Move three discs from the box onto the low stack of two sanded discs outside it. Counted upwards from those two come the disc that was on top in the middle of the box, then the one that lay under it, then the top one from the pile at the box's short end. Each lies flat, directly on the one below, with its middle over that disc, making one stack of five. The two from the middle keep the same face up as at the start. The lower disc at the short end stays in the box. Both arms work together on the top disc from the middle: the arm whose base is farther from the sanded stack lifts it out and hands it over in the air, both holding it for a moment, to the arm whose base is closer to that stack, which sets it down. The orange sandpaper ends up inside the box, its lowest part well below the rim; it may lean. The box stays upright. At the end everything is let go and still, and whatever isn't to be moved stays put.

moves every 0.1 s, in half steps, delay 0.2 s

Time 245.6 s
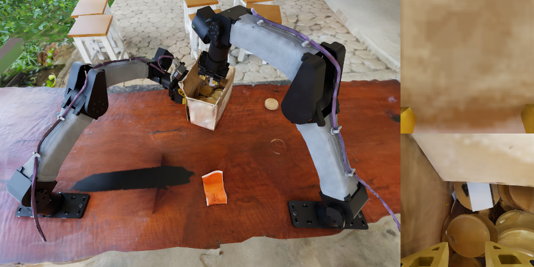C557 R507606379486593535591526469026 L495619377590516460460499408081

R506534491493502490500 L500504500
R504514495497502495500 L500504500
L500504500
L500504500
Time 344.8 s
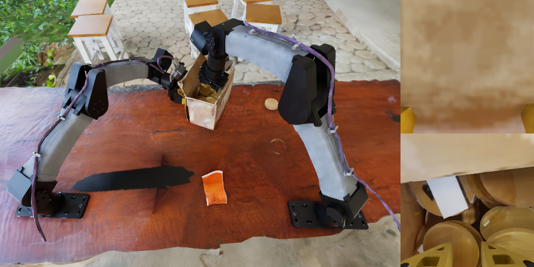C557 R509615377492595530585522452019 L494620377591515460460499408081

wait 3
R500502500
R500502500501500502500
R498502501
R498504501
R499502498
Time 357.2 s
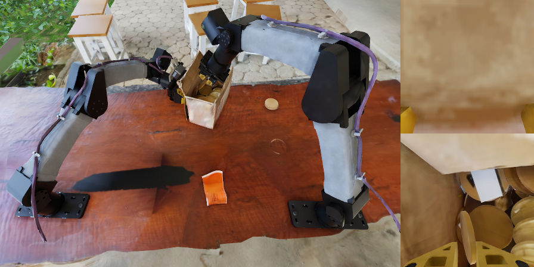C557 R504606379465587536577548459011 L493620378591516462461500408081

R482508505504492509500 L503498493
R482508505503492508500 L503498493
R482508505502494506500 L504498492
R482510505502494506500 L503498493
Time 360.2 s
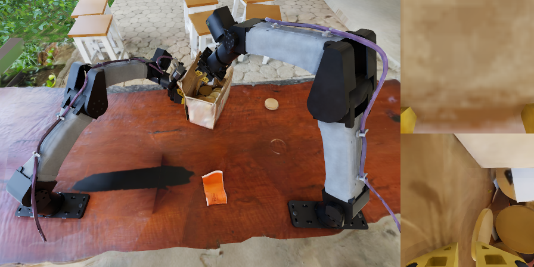C557 R499603381449578535573561469010 L494620378591516462461500408081

R504520502 L502498496
R504520502496500501500 L502498496
R504520502 L502498496
R504520502 L502498496
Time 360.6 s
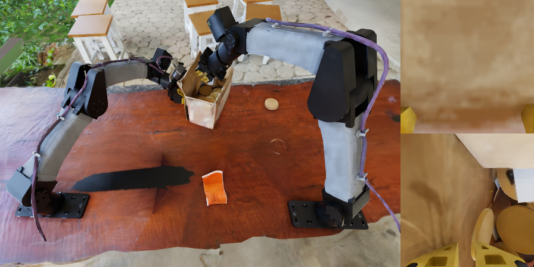C557 R499603381447578534572562470010 L494620378591516462461500408081

R504520502 L502498496
R505520504 L502498496
R504520502 L502498496
R504520502 L502498496
R504520502 L502498496
R504520502 L502498496
R507522503 L502498496
R508524502 L502498496
R508526502496500498500 L502498496
R510526500 L502498496
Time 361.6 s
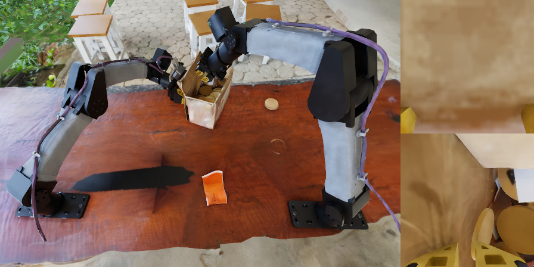C557 R499603381446577533572563470010 L494620378591516462461500408081

R512528499495500493495 L502498496
R513530498495500493495 L502498496
R515530497493502493495 L502498496
R516528499493502493500
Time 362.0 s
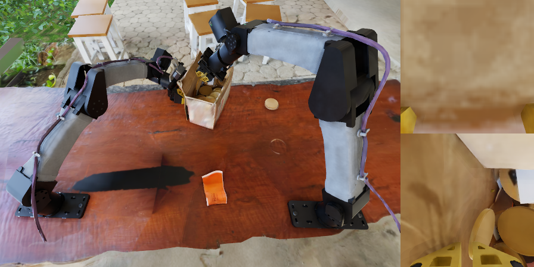C557 R498603381445577533571564471003 L494620378591516461461500408081

R518530497493504490500
R518530497493504490500
R518530495494506487506
R521530495493506486500
R521530495494506485500
R520530494493508483500
R522532492493508483500
R522532492494510480500
R523532491495510479500
R523532491494510477500
R525532490496512476500
R525532490495512475500
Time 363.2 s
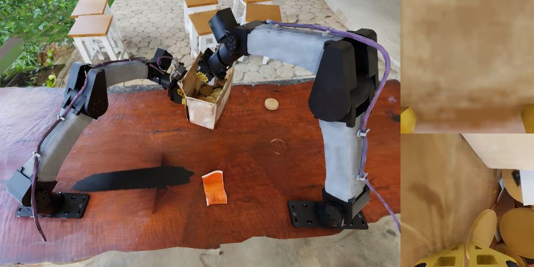C557 R498603381445576533572564472000 L494620378591516461461500408081

R525534490495512475500
R526534489495514475500
R526534489495514475500
R526534489495514475500
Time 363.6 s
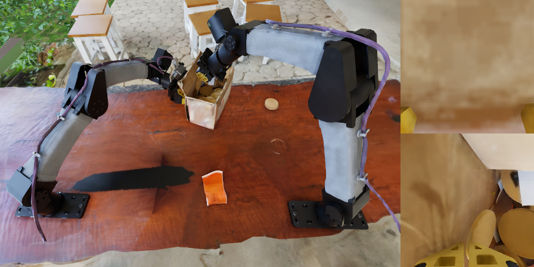C557 R498603381447577535573563472000 L494620378591516461461500408081

R526534489493514476500
R526534489493514476500
R528534488493514476500
R528536488492514474500
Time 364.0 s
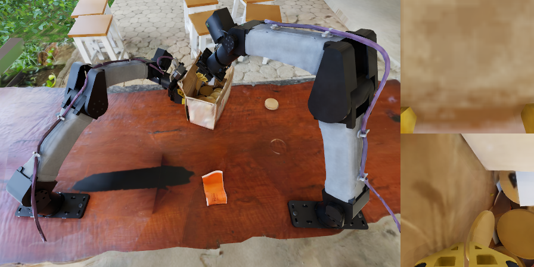C557 R498603381450578537574561472000 L494620378591516461461500408081

R528536488492516474500
R529536485492516474500
R527536486491514477500
R527536486490512478500
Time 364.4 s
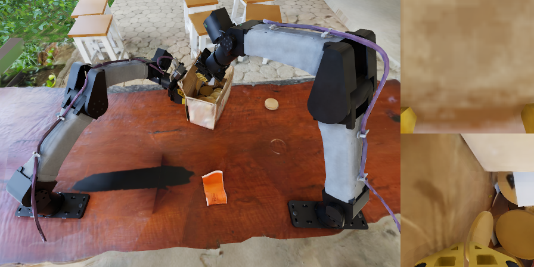C557 R499603381453579539576559472000 L494620378591516461461500408081

R527536486489512481500
R527536486487512482500
R527536486487510482500
R527536486487510482500
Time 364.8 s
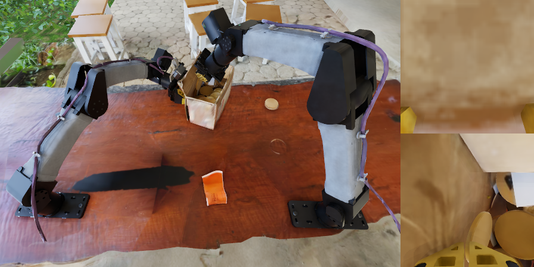C557 R499603381455580541576558471000 L494620378591516461461500408081

R527536486487510482500
R527536486487510482500
R525534487487508485500
R523534487488508486500
R521532488489506491500 L498498501
R519532489488504494500
R518532487488502494500 L497498499
R518532490488502496500
R516530491489500498500 L496498501
R516528491490500500500 L496498501
R513528491490498500500 L496498501
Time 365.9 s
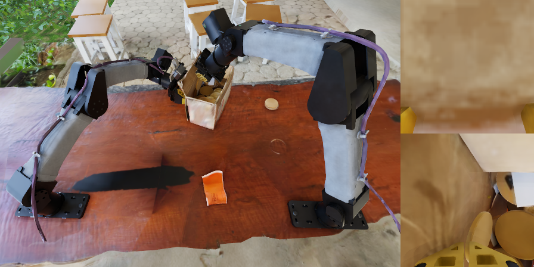C557 R499603381454579540576559471000 L494620378591516461461500408081

R513526494491498501500 L497498502
R513526494490498500500 L497498502
R511524495490498500500 L495498503
R511522495492498498500 L495498503
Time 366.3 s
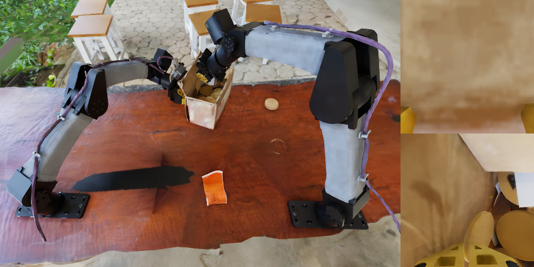C557 R499604381450578538574561472000 L494620377591516461461499408081

R508522494493498500500 L495498503
R508522494493498500500 L495498506
R507522495493498500500 L495498506
R507520495493498500500 L495498506
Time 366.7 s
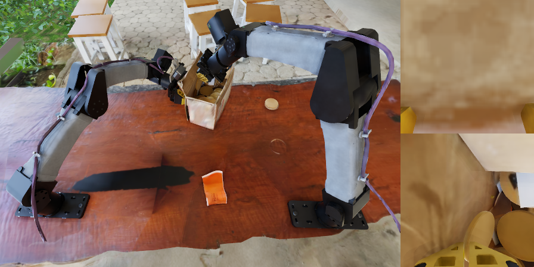C557 R499604381447577536573563473000 L494620377591516461460498408081

R507520495494498502500 L496498508
R505520497492496503500 L497498509506498498500
R505520497494496502500 L497498509506498498500
R503520498494496502500 L497500509505498497500
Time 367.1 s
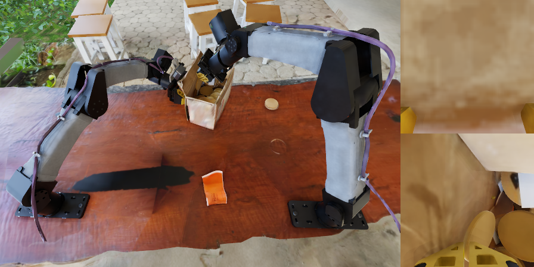C557 R499604381444576535571565473000 L494620377590516460460496408081

R503518498494496502500 L497498509505498497500
R502518499494496502500 L497500507
R502518499493496505500 L497500507
R499518498493496505500 L497500507
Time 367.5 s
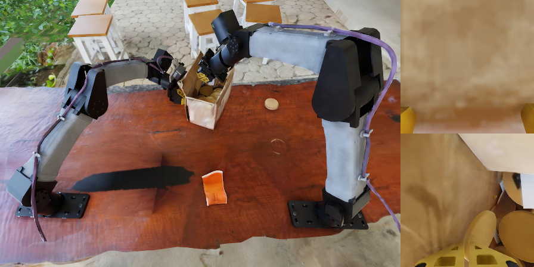C557 R499604381442574533570566474000 L494620377590516460460497408081

R499518498493496505500 L497498507
R497516499495496503500 L497498507
R497516499495496503500 L497498507
R498516501495496503500 L497498507
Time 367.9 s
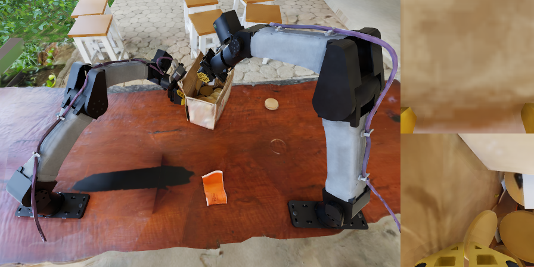C557 R499604381439573531569568475000 L494620377590514460460499409081

R497516499 L497498507
R497516499 L497498507
R498516501 L497498507
R498516501 L496498505
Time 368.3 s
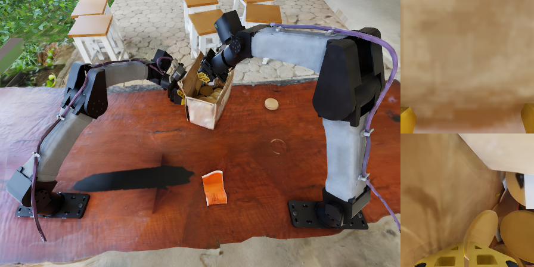C557 R499604381437572530568569475000 L494620377591514460460498408081

R498516501 L496498505
R498516501 L496498505
R498516501 L498498504
R500516500 L498498504
